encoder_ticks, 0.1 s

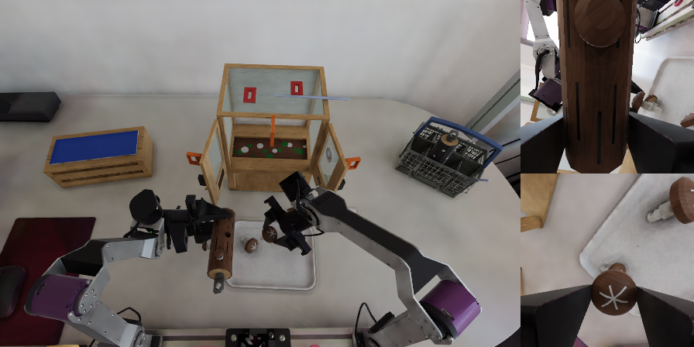R joints 35 96 63 -37 -24 86, 263 -38 112, 3 48 -87, -74 -58 -34, 46. L joints -9 101 31 69 83 74, 265 71 198, -1 -100 0, -26 0 -96, 51. Camera 5 1 848, 52 -1 -85, -1 -100 1
2443,3145,2764,1627,1777,3032,46,1950,3194,2400,2832,2987,2892,51

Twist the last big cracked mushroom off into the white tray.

2436,3148,2706,1689,1790,3040,43,1950,3194,2400,2831,2987,2892,10
